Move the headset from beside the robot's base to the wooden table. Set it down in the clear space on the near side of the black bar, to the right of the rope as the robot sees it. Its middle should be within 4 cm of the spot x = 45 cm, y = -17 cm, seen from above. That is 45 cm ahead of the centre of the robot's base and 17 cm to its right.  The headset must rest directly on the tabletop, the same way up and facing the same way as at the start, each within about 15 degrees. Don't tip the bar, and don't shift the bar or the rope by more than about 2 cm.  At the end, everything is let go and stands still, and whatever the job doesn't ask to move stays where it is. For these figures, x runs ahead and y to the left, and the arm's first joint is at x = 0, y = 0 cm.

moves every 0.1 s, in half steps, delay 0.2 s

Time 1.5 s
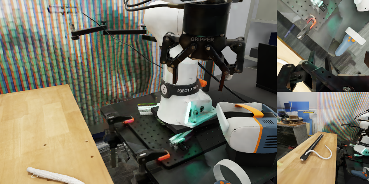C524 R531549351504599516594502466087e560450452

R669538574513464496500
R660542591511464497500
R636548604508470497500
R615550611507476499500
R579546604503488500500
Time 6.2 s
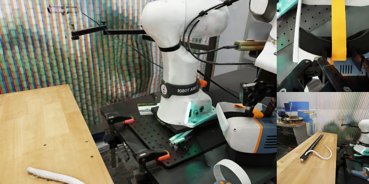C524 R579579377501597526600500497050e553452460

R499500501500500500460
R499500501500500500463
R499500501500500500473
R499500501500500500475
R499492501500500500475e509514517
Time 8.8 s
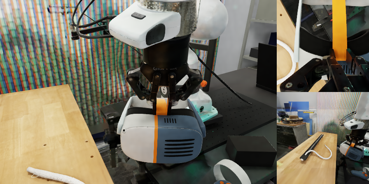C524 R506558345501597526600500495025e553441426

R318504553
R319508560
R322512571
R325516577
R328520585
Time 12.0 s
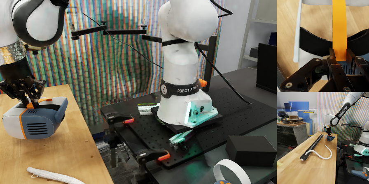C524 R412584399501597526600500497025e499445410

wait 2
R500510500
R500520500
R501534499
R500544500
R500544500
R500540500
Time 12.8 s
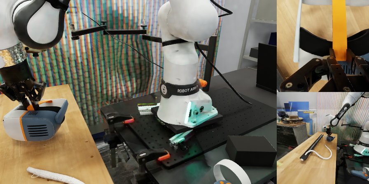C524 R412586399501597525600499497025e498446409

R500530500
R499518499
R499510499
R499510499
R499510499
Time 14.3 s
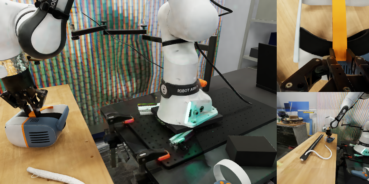C524 R412592399501597525600499497026e494447408

R500498500500500500540
R503500500500500500540
R504490501501500499540
R504480501501500499535
R504448501501500499525
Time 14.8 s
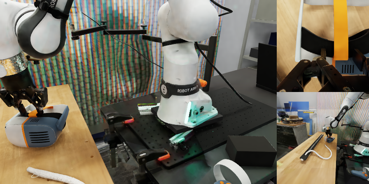C524 R411591399501597525600500498058e495447408

R507418501501500499516
R511394503500500497507
R514382500
R520400497
R523424494497500494500
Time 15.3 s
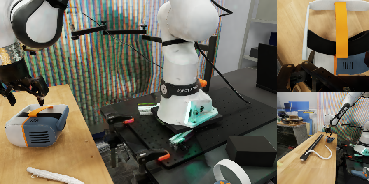C524 R409580400499596527600502497088e500445410

R524458493497498494500
R523482491497498492500
R523496491497498492500
R521502493497500492500
R520500491496500493500
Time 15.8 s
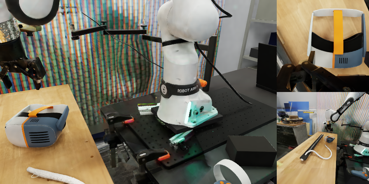C524 R409570400498596527600503497088e507442411

R520500491496500493500
R517500494497500494500
R511498497
R507496501
R503496503
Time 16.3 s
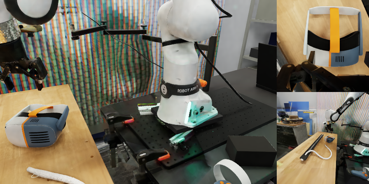C524 R411571399501597526600500497088e507442411

R501496504
R501498504
hold
hold
hold
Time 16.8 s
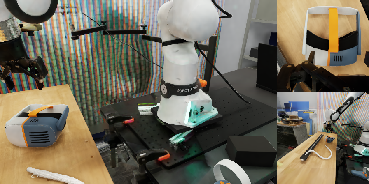C524 R412570399501597526600500497088e508442411

hold
hold
hold
hold
hold
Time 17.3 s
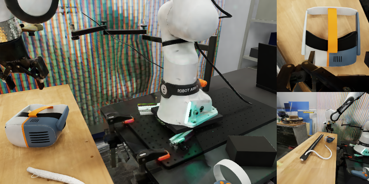C524 R412570399501597526600499497088e508441412

hold
hold
hold
hold
hold
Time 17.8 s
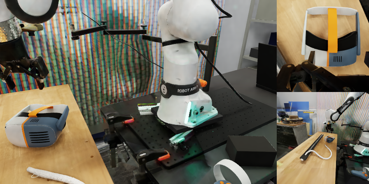C524 R412570399501597526600499497088e508441412

hold
hold
hold
hold
hold
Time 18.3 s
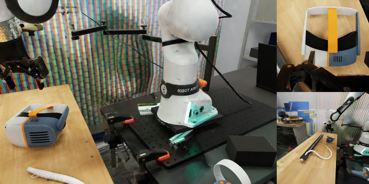C524 R412570399501597526600499497088e508441412

done
